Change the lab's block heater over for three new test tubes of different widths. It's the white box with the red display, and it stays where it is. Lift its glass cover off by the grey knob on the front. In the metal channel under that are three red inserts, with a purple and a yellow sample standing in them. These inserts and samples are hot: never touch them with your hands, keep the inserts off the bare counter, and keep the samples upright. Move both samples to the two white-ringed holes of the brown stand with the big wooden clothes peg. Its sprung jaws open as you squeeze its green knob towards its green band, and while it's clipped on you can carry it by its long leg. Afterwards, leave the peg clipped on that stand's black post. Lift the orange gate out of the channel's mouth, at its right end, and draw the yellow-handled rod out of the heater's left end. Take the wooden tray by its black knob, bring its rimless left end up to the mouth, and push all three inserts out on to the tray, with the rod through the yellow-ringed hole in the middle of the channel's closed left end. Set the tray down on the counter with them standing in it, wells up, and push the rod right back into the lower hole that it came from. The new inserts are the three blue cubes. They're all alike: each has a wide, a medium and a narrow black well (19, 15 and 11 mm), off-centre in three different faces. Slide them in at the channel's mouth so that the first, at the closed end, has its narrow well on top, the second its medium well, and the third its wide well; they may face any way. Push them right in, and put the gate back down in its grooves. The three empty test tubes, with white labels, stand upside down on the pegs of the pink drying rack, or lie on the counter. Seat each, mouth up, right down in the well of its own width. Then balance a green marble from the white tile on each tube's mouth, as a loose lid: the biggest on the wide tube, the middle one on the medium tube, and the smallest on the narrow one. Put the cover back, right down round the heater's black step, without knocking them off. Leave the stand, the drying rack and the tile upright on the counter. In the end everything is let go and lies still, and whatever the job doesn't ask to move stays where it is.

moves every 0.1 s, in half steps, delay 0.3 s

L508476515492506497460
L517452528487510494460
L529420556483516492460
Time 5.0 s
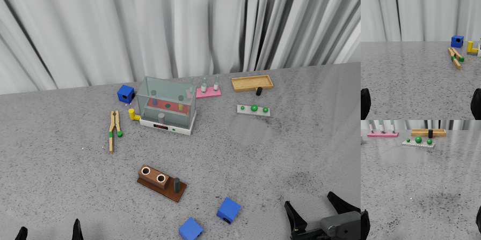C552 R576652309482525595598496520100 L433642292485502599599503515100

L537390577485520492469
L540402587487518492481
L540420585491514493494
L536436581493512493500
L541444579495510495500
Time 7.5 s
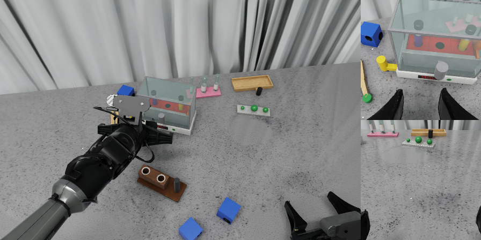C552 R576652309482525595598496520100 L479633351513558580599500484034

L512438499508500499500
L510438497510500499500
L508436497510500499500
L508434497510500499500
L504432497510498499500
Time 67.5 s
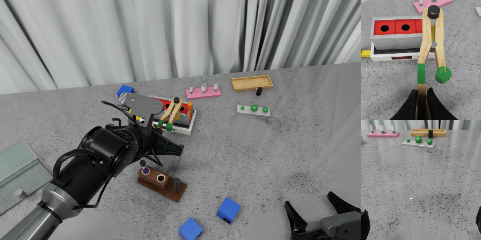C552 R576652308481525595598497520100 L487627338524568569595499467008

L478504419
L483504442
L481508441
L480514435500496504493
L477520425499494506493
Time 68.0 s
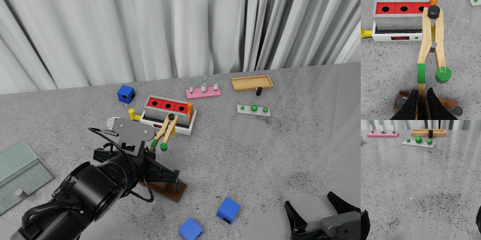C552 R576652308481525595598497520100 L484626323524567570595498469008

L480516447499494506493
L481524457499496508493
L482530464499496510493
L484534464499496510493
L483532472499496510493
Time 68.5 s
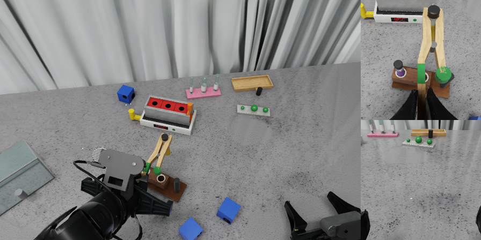C552 R576652308481525595598497520100 L481626309524566571596496471008

L484526482499496510493
L485526492501496512493
L486526498500496514493
L486528500500496514493
L488528503500498514493
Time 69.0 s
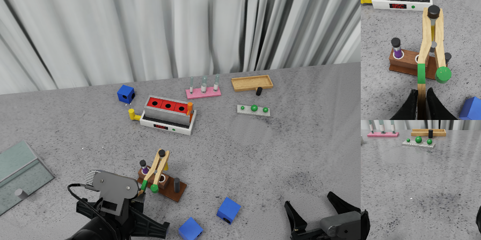C552 R576652308481525595598497520100 L480631301525566571596494472008

L488528503500498514493
L489526505501498512493
L491520505503498512493
L493514507503498512493
L493510509503498512493
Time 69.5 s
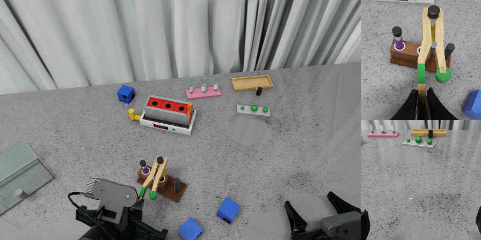C552 R576652308481525595598497520100 L479634299524567571596495473008

L491510511502500514493
L491510511502500514493
L491510511502500514493
L491510509501498512493
L493510507501498510493
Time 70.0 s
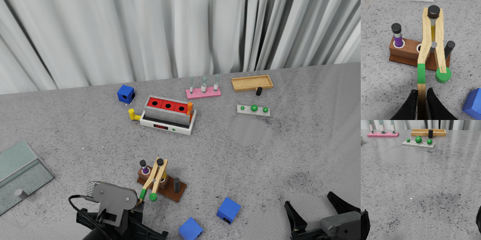C552 R576652308481525595598497520100 L479635299524566571596494473008

L494508503499498508493
L496504502
hold
hold
hold
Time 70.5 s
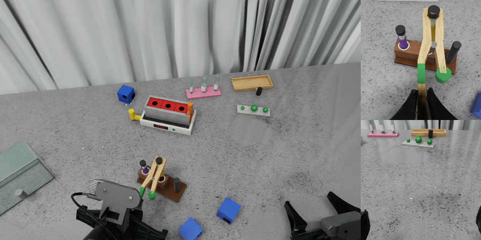C552 R576652308481525595598497520100 L478636300520567572596500473008

hold
L502504496
L503508494
L501508494
L498514498
L498516498
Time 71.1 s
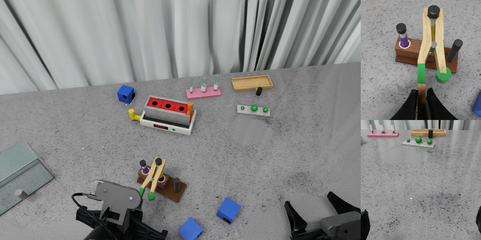C552 R576652308481525595598497520100 L479636300520567572596500473008

L498516500
L502518500
L504518500
L502518500
L502518500
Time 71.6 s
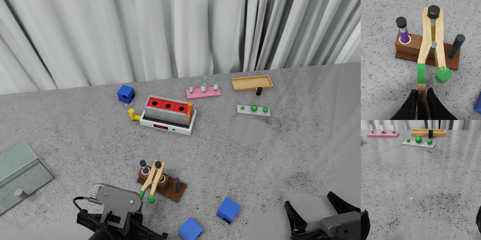C552 R576652308481525595598497520100 L478639299519567571596501474008

L502520500
L502520500
L500520500
L500518500
L500518500
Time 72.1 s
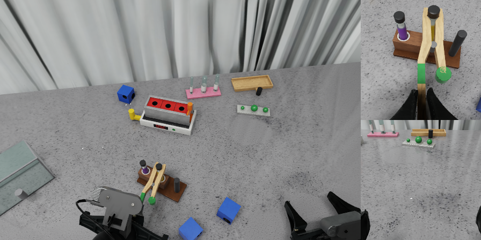C552 R576652308481525595598497520100 L478642299519567572596500474008

L500514500
L500508500
L500504500
hold
hold
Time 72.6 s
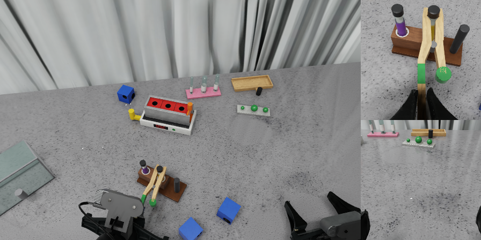C552 R576652308481525595598497520100 L478645299520567572596500473008

hold
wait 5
L500500500500500500523
L500500500500500500523
L500500500500500500516
hold
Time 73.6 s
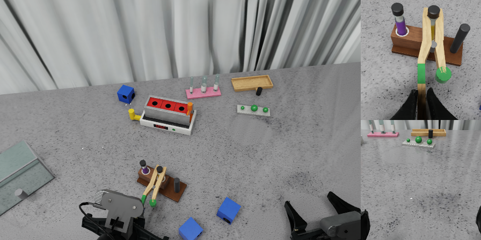C552 R576652308481525595598497520100 L478645299520567572596500473010

hold
hold
hold
L504504500500500500525
L510506503502500498525
L514506504504502498512
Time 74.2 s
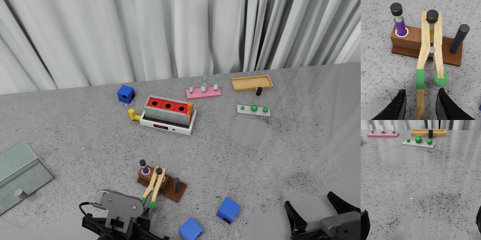C552 R576652308481525595598497520100 L478645299520567572596500473029

L516506504
L516504504504500500500
L510504503
hold
hold
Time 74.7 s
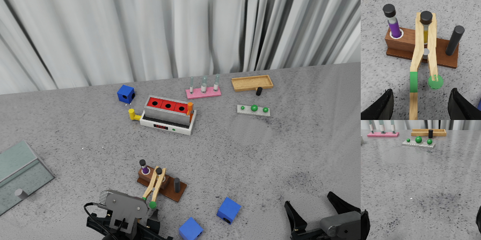C552 R576652308481525595598497520100 L481646300521565573596500472053

L496500502
L496500502
L496500502
L496500502
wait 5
L499502506502500498500
L503504510
L508504515504500497500
L512504516504500497500
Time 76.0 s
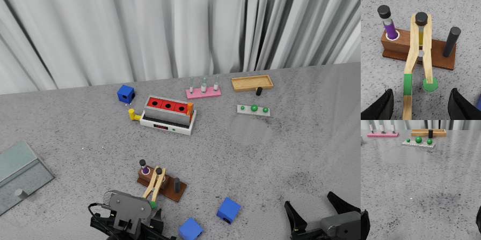C552 R576652308481525595598497520100 L482646300521564574596500473053

L512506516505500495500
L512506514505500495500
L509502509
L505500505
hold
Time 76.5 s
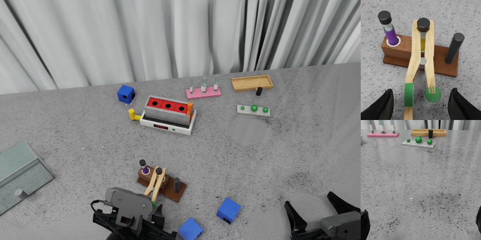C552 R576652308481525595598497520100 L483648304521562576596500473053

hold
hold
hold
L502500500500500500482
L502500500500500500482
L500500500500500500491
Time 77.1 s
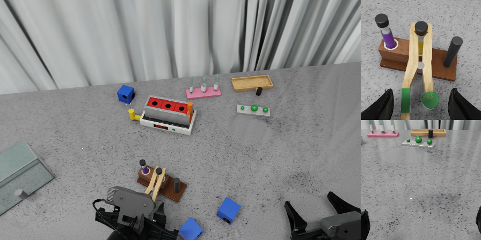C552 R576652308481525595598497520100 L483648304522561576596499473053

hold
hold
hold
L496500502500500500482
L490500503500500500482
L492500501500500500489
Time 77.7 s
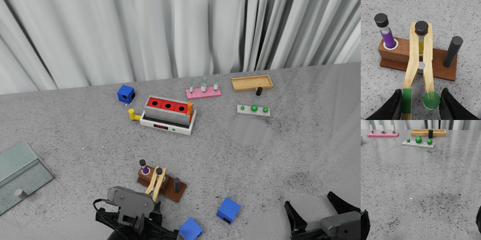C552 R576652308481525595598497520100 L483648304522561576596500473036

L496498500500502500493
L498496498500502498493
L500496498500502498493
L500496496
L500496496
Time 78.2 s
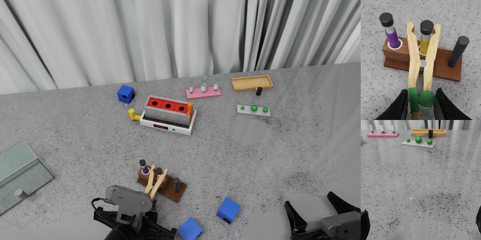C552 R576652308481525595598497520100 L482648305521561576596500473025

hold
hold
hold
hold
hold
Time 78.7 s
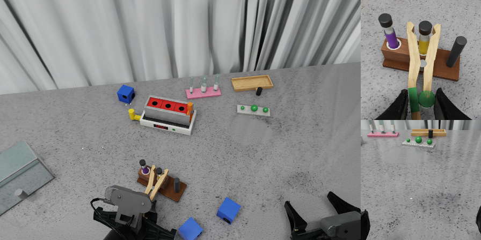C552 R576652308481525595598497520100 L482648305522561576596499473025

L500478500
L500456502
L498436502
L500426504
L491448477500504500490
L484472452498510500490
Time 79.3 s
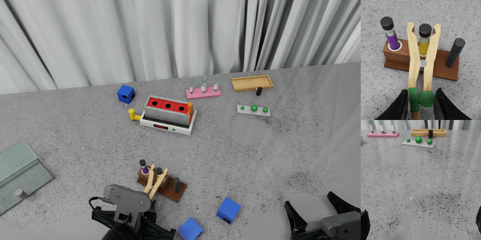C552 R576652308481525595598497520100 L482643304522562576596500473025

L490496434496520502504
L500512432493528505500
L508516451493524505490
L523514481496518503490
L534514504498514504504
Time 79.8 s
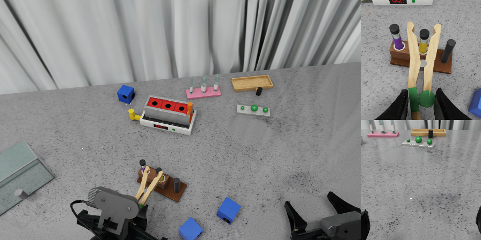C552 R576652308481525595598497520100 L479637297526563574595499468025

L539512513498514502500
L540510515500512500490
L540506515500512498490
L539502515500510496504
L537500513500510496500
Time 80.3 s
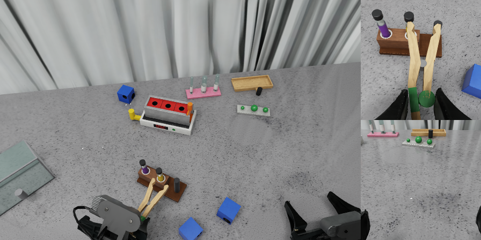C552 R576652308481525595598497520100 L480640293530566569591501459025

L537498513501508494490
L537496513501508494490
L535494510501508494504
L529490508501506494500
L526488505501504492490
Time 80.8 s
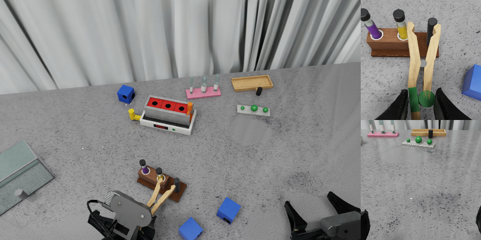C552 R576652308481525595598497520100 L483643296531568566589503455025

L524488505501504492490
L522490505501504492504
L522488505501504492500
L518490502501502494490
L512494501
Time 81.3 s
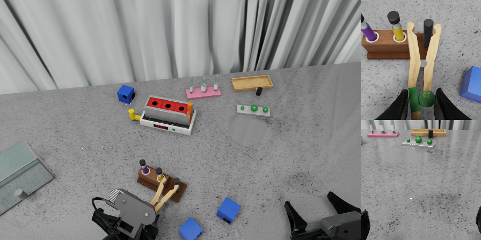C552 R576652308481525595598497520100 L485643296532569565589503454025

L506498501500500498504
hold
L502498500500500498490
hold
L500498500500500500504
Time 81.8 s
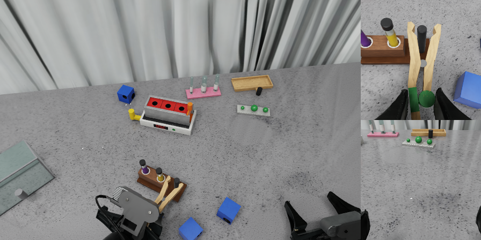C552 R576652308481525595598497520100 L487642297534568565588501453025

hold
L500500500500500500490
hold
L498500500500500500504
L503506512500500498500
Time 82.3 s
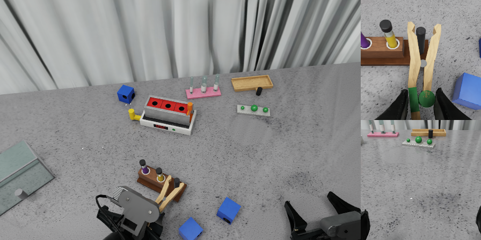C552 R576652308481525595598497520100 L488642297535567565588501453025

L509512523498498496490
L510510519
L508518515498500498504
L507520511
L507522509498502498490
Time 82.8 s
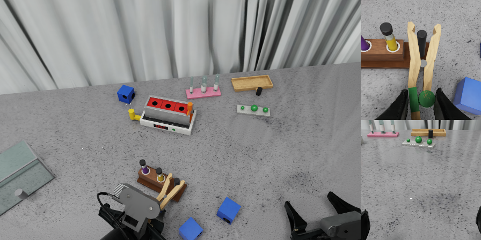C552 R576652308481525595598497520100 L488643299535567566589499454025

L502526504
L498526500498502500504
L498526498
L498526498498500500490
L498524498
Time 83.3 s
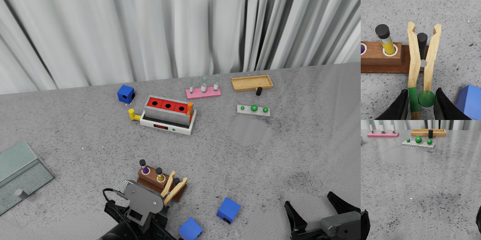C552 R576652308481525595598497520100 L490646301536567565589498454025

L496516498500500500504
L496510498
L497508496500500500490
L497508496
L497508496498500500504
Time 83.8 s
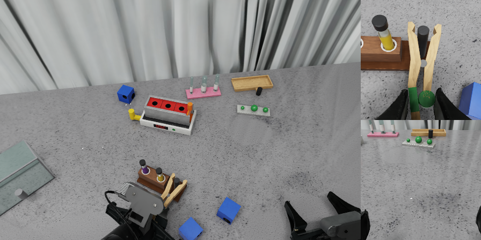C552 R576652308481525595598497520100 L490649301536567565588497453025

L498504496
L498502498500500500490
hold
L498500500498500500504
L502498498500500500514
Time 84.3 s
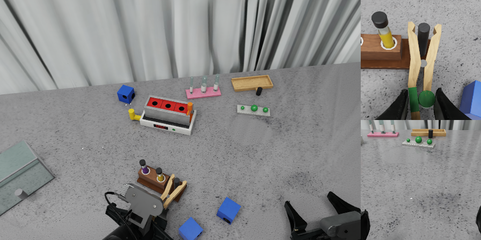C552 R576652308481525595598497520100 L489650301536567565588498453025

L506498497
L506496499
L506498497
L504498498500500502514
L502498500500500502514
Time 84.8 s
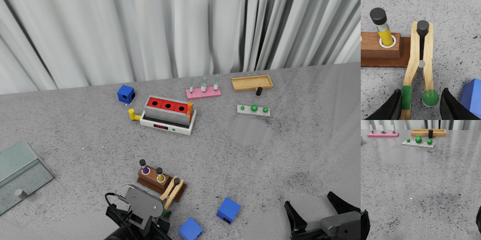C552 R576652308481525595598497520100 L490650301536567564588497453037

L500500502500500502507
hold
hold
hold
hold
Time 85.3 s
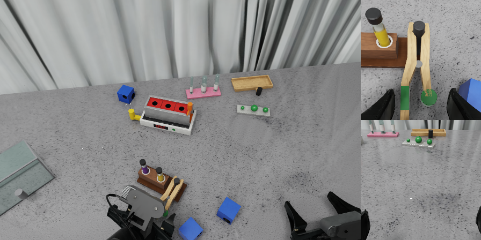C552 R576652308481525595598497520100 L490650300537567564588497453051

hold
hold
hold
R489470505492494497460 L497480496
R477442509487488492460 L495460491
R467420520483484492460 L494452487
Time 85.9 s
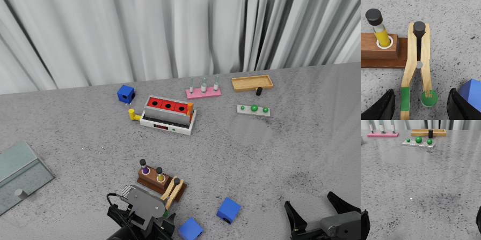C552 R576652308481525595598497520100 L490650300536567564588497453051

R462416528483484490467 L494450487
R460424531483484490480 L494454487
R471448523487488490494 L495468489
R467454526487486490500 L491472507504500498478
R460454533485484490500 L483472524504500498478
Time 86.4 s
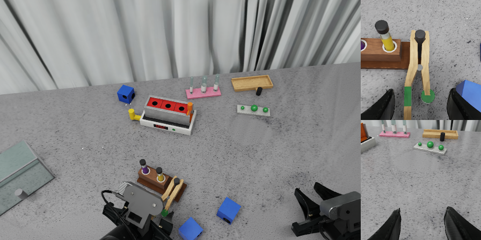C552 R571640311475535590596495529036 L489643299535568564589498454051

R453444543485482490500 L477468538506502497490
R462456532489486495500 L484472530506502497500
R458462533488484497500 L483466538509504495500
R453466541487484494500 L478458550509504493500
R444460548487482494500 L470450563511504493500
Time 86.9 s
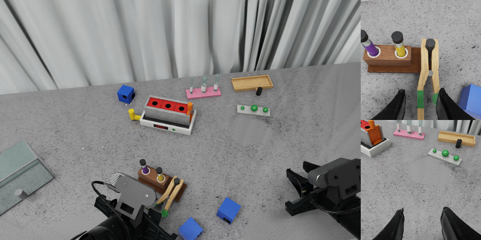C552 R563630318469546583592492539033 L486639302534569564589499454030

R456468533490486497500 L484460548509504495500
R452474532490484497500 L484462550509504495500
R443480535488482499500 L477460556509502493500
R434476544488480499500 L470454563509502493500
R448478530492484499500 L482462548507502493500
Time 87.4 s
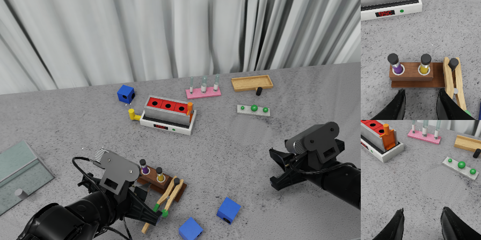C552 R554625328463556574586491550033 L479633312535567565588500452030

R448478528492484499500 L482460548507500493500
R444476533492484499500 L477458554507500491500
R435474540490482499500 L472452563509500491500
R451474524494486501500 L482460548509500491500
R451474524494486501500 L484466550509500491500
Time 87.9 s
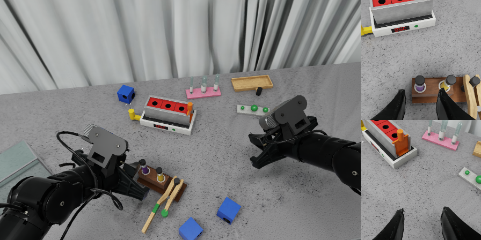C552 R544624338458562566581492559033 L473628322536566566587501451030

R446470528492484501500 L481470558507500489500
R437466537492482501500 L475470570509500489500
R453466519494486503500 L484470552509498489500
R453466519496488503500 L490484551509498489500
R449462524496486503500 L493494556509500489500
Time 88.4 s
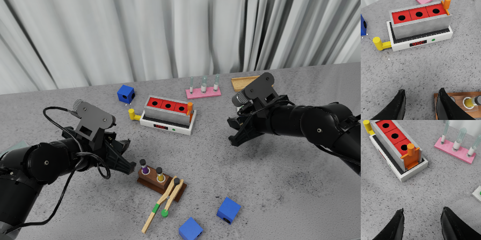C552 R533624349455568558575494566033 L467624334537565566587502450030

R441458535494486503500 L490500567510500487500
R458458517496488503500 L493490554512498487500
R458460513496488503500 L496498550512496487500
R453462519496488503500 L500506552512496487500
R444464527496486503500 L501518559512496487500
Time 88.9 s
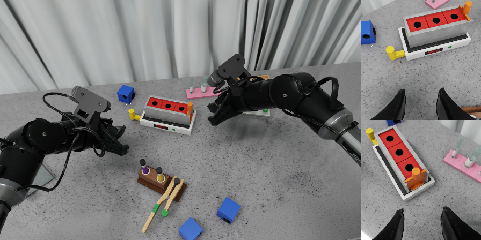C552 R521625362453573550569496572033 L462630347538565566586502448030

R461460509498488504500 L503502545512494487500
R482452486499492506500 L501502544511494489500
R496438469503494506500 L500508546511494489500
R500430466505494509500 L502514551511494489500
R500428466505496509500 L501500538512494487500
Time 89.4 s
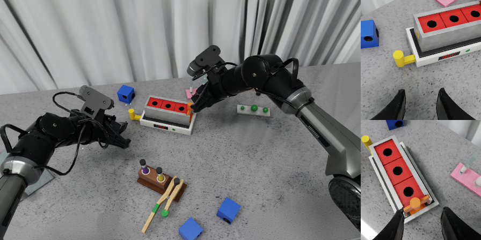C552 R513631372452577543566499575033 L461639356539564566585502447030

R500430466505496509500 L502488532512494487500
R502434470505496509500 L502480531512494487500
R501444478505498507500 L503480529511494489500
R499466488505498505500 L503478523509494489500
R501486494 L504472519509496489500
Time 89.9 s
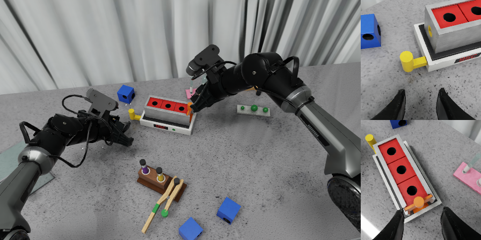C552 R512626369450576542564499576033 L461650364540563566585502447030

L506466515510496487500
R500506500 L506462515510496487500
R500508502 L505462513510494487500
R500506502 L505462513509494489500
L505460511509494489500
